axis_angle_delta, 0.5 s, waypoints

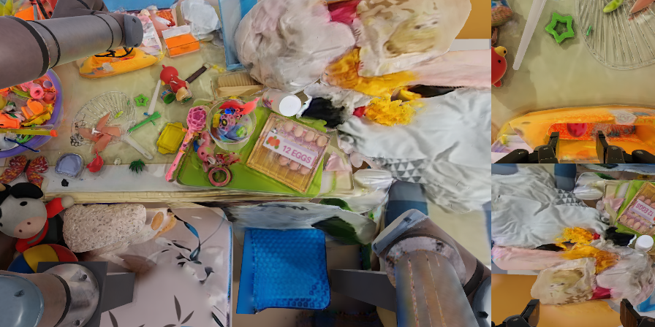R 376 -478 634, 49 -2 -87, -1 100 -2, 87. L 771 440 98, 9 3 -100, -23 97 1, 44. Camera 80 4 958, 31 0 -95, 0 -100 0

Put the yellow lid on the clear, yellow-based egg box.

right gripper: 8.8
left position: -16.3 -11.5 -2.8; rotation: 0.01 0.15 -0.99 24.0; gripper: 4.3
